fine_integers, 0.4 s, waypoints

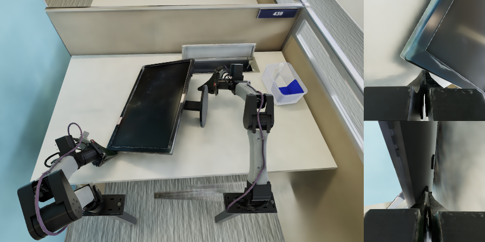R 542 -133 96, 22 96 -19, -5 -19 -98, 0. L 211 273 33, 60 -48 -63, 38 -53 76, 0. Camera -134 -8 870, 52 -3 -85, -2 -100 2
54159,-13271,9562,-17551,2077,-1641,0,21076,27314,3280,21719,8185,5596,0

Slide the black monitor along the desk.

47260,-12110,9329,-17744,2688,-554,0,23961,31370,3988,21518,7256,6554,0
